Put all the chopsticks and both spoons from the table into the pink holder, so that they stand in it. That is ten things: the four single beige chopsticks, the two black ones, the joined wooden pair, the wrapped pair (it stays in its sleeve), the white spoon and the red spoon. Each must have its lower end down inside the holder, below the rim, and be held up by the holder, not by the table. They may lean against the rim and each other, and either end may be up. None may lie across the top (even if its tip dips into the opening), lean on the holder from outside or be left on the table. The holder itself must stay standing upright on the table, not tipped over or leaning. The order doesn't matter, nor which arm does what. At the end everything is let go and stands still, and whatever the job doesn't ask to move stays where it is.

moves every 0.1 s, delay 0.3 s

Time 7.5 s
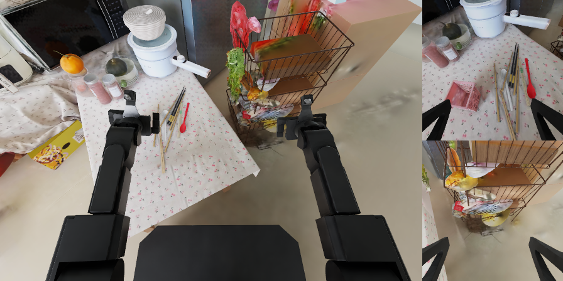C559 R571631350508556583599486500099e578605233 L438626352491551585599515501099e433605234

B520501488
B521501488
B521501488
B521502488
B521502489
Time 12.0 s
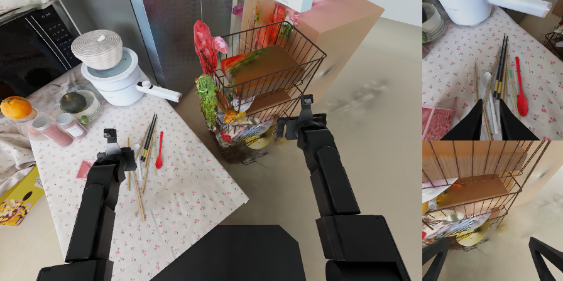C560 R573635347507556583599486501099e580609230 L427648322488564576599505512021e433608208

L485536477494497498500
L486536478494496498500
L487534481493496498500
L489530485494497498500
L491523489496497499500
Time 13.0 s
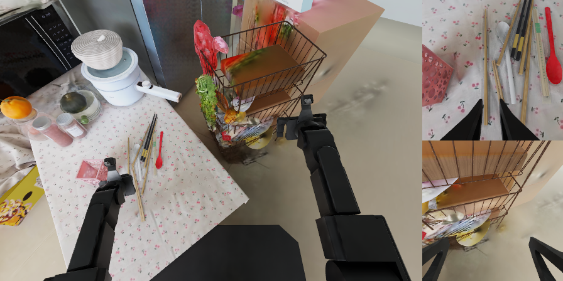C560 R573635347507556583599486501099e580609230 L420673307486575565598501520021e433608204

L495508501
L495508501
L496509501499499500500
L496507501
L496503502
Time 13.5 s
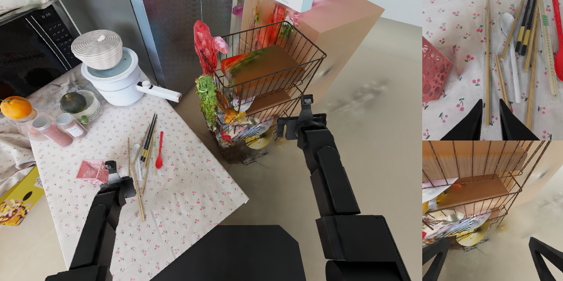C560 R573635347507556583599486501099e580609230 L420677306486576564598500522021e433608205

L497501502
L497500502
L497500502
L497500502
L497500501
L497500500
L498500500
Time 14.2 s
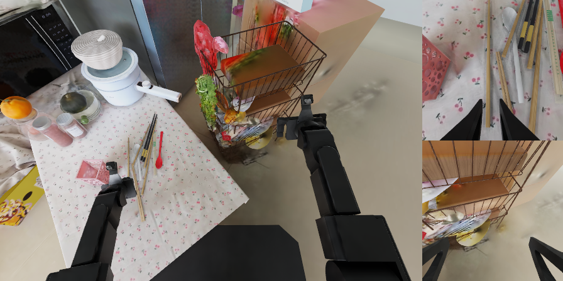C560 R573635347507556583599486501099e580609230 L419680306486576563598500522021e433608206

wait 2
L497502498
L496504496
L496504495
L499506496
L501507497
L501509497
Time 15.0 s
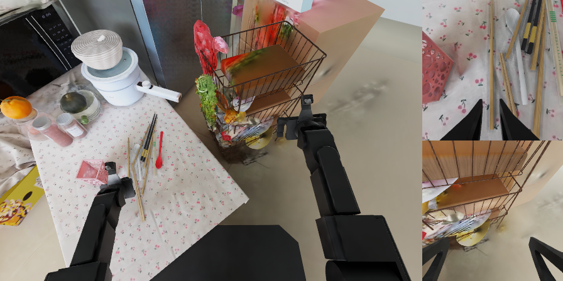C560 R573635347507556583599486501099e580609230 L418680306485576563597501522021e433608206

L502509499
L502507501
L502505500
L503504500
L502504500
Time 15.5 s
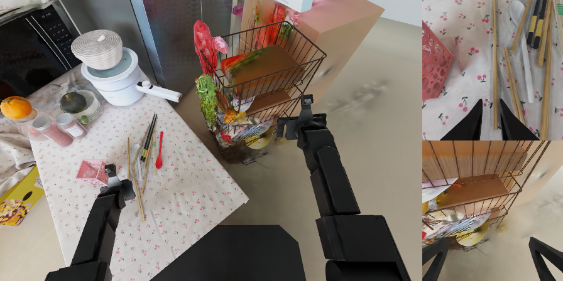C560 R573635347507556583599486501099e580609230 L417683305485576563597501523021e432608207

L503504501
L503504501
L503504500
L502505500
L500500500500500500500
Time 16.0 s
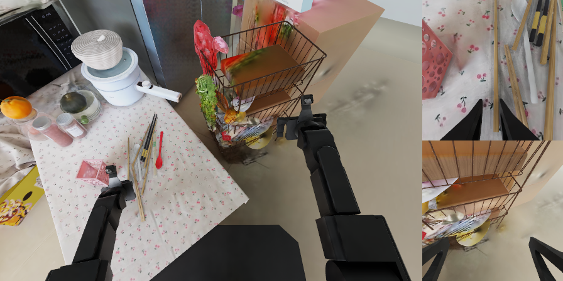C560 R573635347507556583599486501099e580609230 L417684305485576563597500523021e432608208

hold
hold
hold
L502500500500501500479
L502500500500501500479
L500500500500500500492
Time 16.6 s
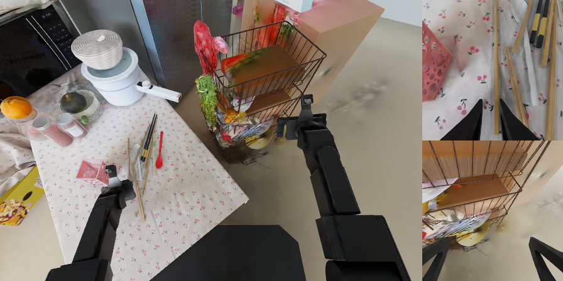C560 R573635347507556583599486501099e580609230 L416684305485575564597500523021e432608208

hold
L501490499
L501481499499501500500
L500465500498502499496
L496457499495503499496
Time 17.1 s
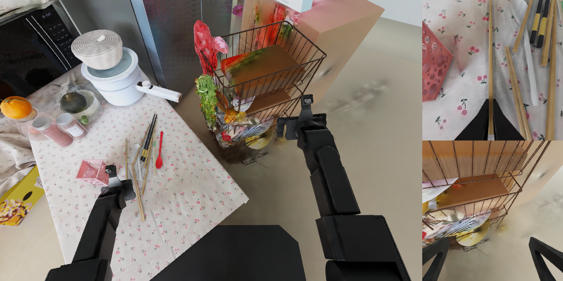C560 R573635347507556583599486501099e580609230 L416684305485576564597500523005e432608208

L487443501494506500496
L483437502492509499496
L477437502492511500496
L475442500491513501496
L475448498490514502496
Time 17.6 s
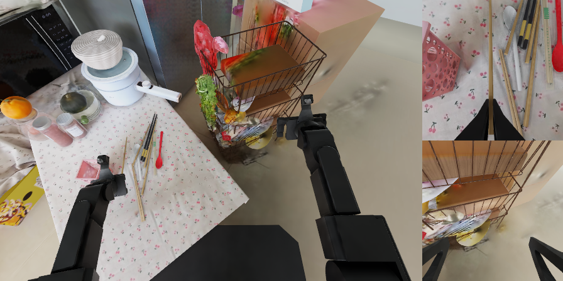C560 R573635347507556583599486501099e580609230 L417671303491585553598499518005e429606204

L474451499491513502496
L475454501491514503496
L474456503491514504496
L475459502491514504496
L476463500490514504496e449453518
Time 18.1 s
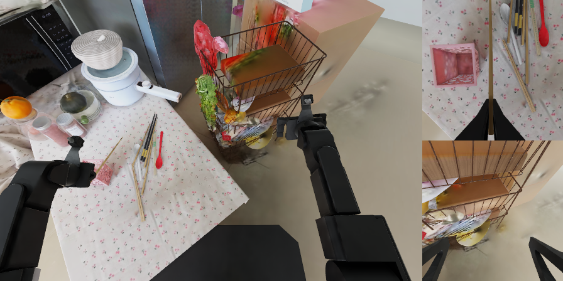C560 R573635347507556583599486501099e580609230 L406644299504595529600498493005e406595206

L477467498489514504496e448446519
L471470494487516508496
L477472497489514506496
L479476496487513506496e463433526
L474475492485513510496e465423530
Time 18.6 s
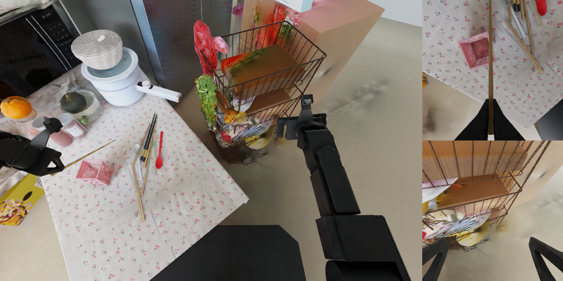C560 R573635347507556583599486501099e580609230 L394625297504600509594499467005e384574214

L471473496487511511496
L482479495486510509496
L485483495485508510496e493442537
L486485496486506511496
L487488496486503511496
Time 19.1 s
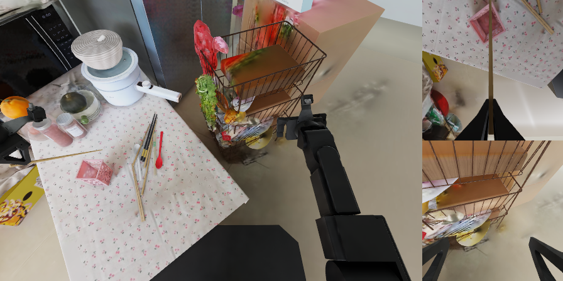C560 R573635347507556583599486501099e580609230 L385611295492599486584499446005e370543227

L492494497490501507496e503471526
L493497497494500505496e502482515
L492498498499499503496
L496502497
L497502498
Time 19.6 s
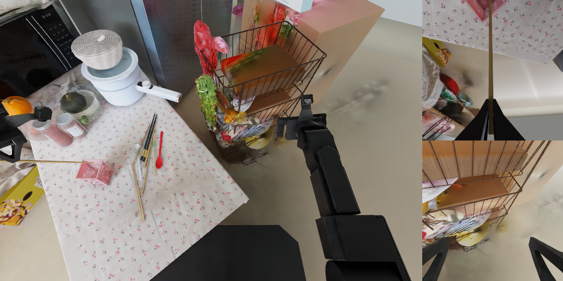C560 R573635347507556583599486501099e580609230 L382606294479593470580499440005e369525241

L499502499
L499502499
L499502499
hold
hold
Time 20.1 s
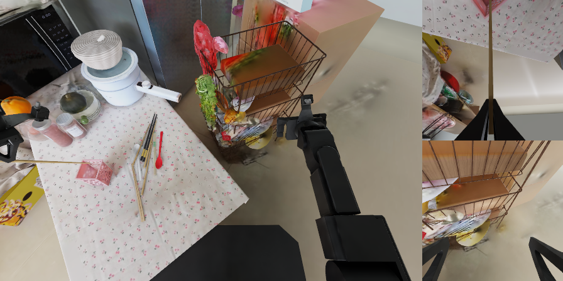C560 R573635347507556583599486501099e580609230 L381605293478592469580500440005e369524243

hold
L504512507496500502496
L510524514493501505496
L514521519495502503496
L520522520496504501496
L514525518496501503496
L514530519494501505496e521515543
L519533519494503503496e525515545
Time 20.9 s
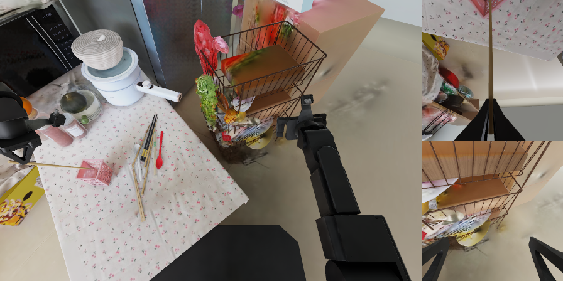C560 R573635347507556583599486501099e580609230 L382612295473589463580499440005e372526251

L517532519496502503496
L510521513
L508519508498501500496
L508523503497501500496e517507523
L508518502497501500517e517502523
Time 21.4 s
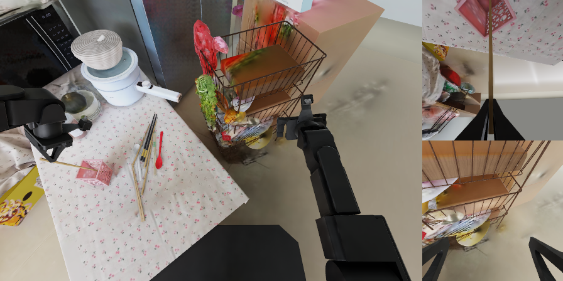C560 R573635347507556583599486501099e580609230 L387626303467584456580500440005e381534268

L507504505499503501517
L513498514507499497516
L519501514510498495505
L526504514513497493500e500493501
L528505514515496491500e498494499
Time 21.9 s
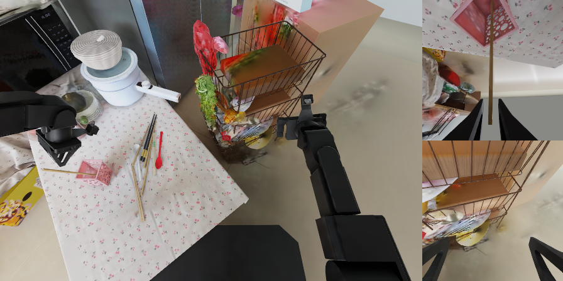C560 R573635347507556583599486501099e580609230 L388633303466582455580500440019e386535275

L526507513515497492500
L526512511515496492500
L528517509515496491500
L530522507515496491500
L528523507514496492500
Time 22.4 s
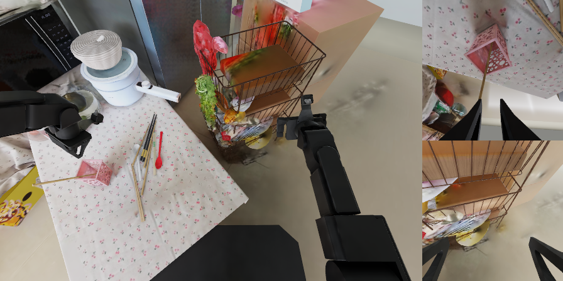C560 R573635347507556583599486501099e580609230 L396636312478595477586508450022e385534274

L528524508514496491500
L529527509515496491500
L532529508515496491500
L535531507514497490500
L534531509514497490500
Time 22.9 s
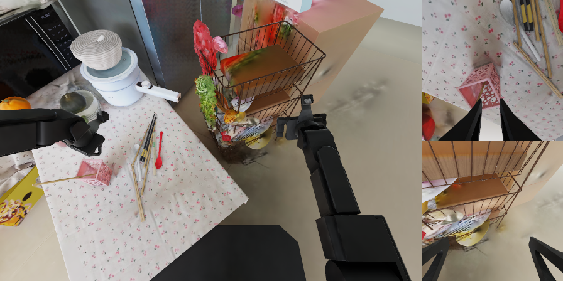C560 R573635347507556583599486501099e580609230 L404647319490599506592512462022e385541271

L528532508514495491500e510536494
L522533508515494492500e511538492
L520533506515494492500
L518530505513495492500
L515520504508496494500
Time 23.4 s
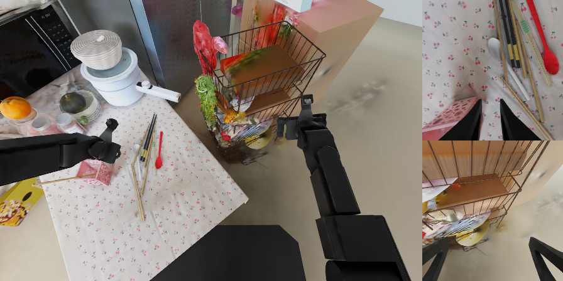C560 R573635347507556583599486501099e580609230 L413659324501595532596508472022e387552269

L511518502506496495500
L512515505509496494500
L512518502507496495500
L513515498504498496500
L512512500503499496500
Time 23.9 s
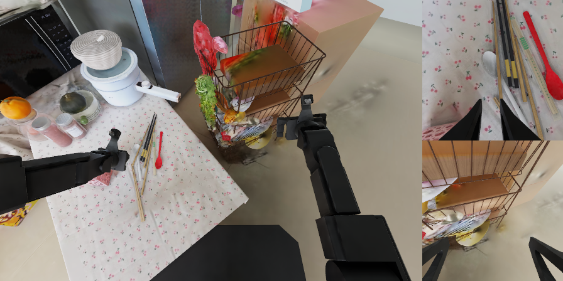C560 R573635347507556583599486501099e580609230 L417670327506583555598505481022e392565266

L510510502502498497500
L510511501502498497500
L513511500502499496500
L512512499502499497500
L510511500502498497500
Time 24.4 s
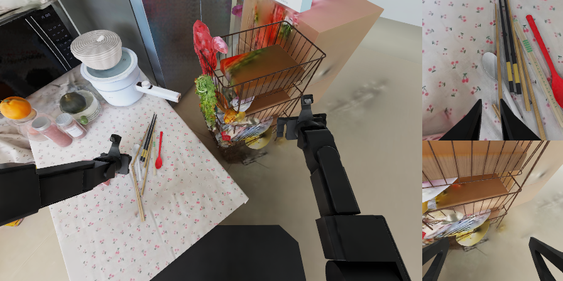C560 R573635347507556583599486501099e580609230 L418675328507578562599503485022e395570265

L512508499
L511505499
L511503501
L511503501
L511503500
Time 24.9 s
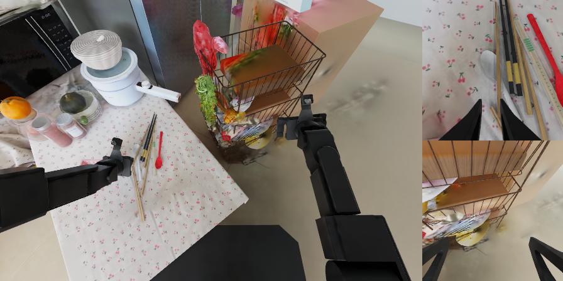C560 R573635347507556583599486501099e580609230 L418678327507576564599502486022e397573264

L512502500
L511503500
L507502499
L504501500
hold
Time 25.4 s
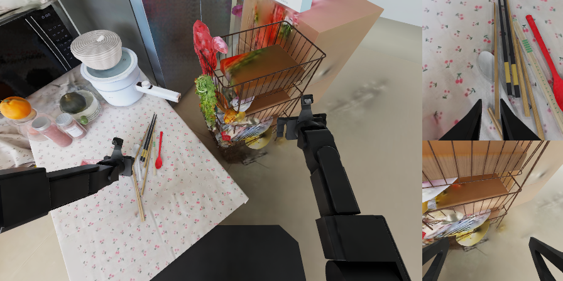C560 R573635347507556583599486501099e580609230 L419678328508576564599501487022e397573264

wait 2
L502502498
L502504496
L502507497
L502509499
L499508501
L496506500
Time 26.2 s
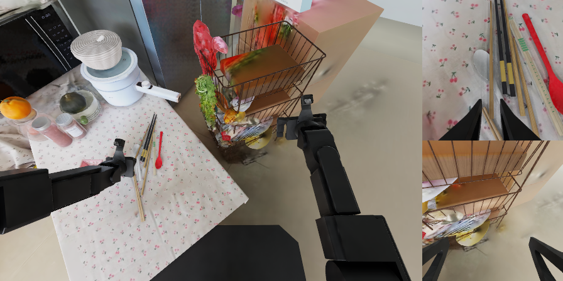C560 R573635347507556583599486501099e580609230 L421679327509576564599500487022e398574264

L495505499
L495505499
L498505499
L498505500
L498505500
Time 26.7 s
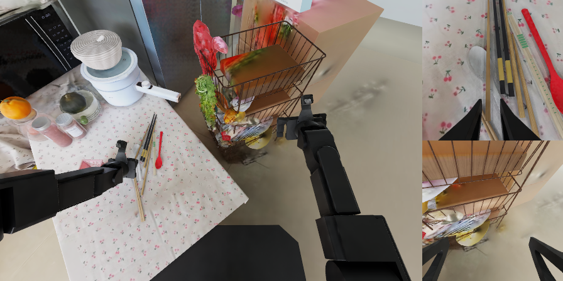C560 R573635347507556583599486501099e580609230 L422681327509576564599499487022e400576265

L497505500
L497505499
L500500500500500500500
hold
hold
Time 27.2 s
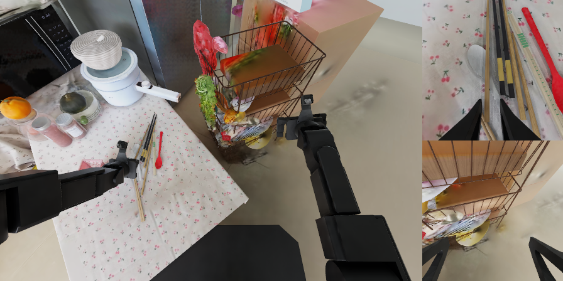C560 R573635347507556583599486501099e580609230 L422682327510576565599499486022e401577265

L498500500
L498500500500500500478
L498500500500500500478
L497500500500500501490
L497500500500500501495
L498490500499499501495
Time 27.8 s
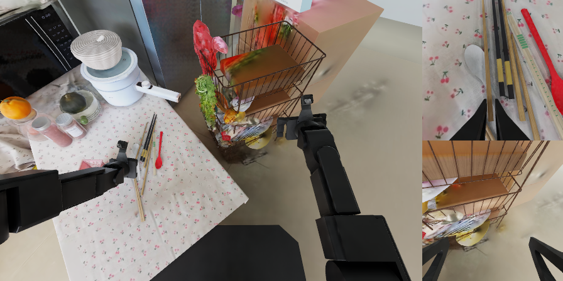C560 R573635347507556583599486501099e580609230 L422682328510575565599499486008e401577265

L499481500499498502495
L499464501497500500495
L499453503496501500495
L496439506494503500495
L496437501490506499495
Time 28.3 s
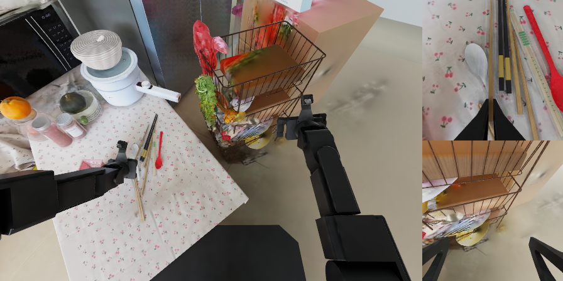C560 R573635347507556583599486501099e580609230 L422681326506577563599501489005e399576264

L489438493489508500495e466451487
L481442488488509502495e469452482
L476445486488510503495
L473445489490512503495
L470451486489511504495
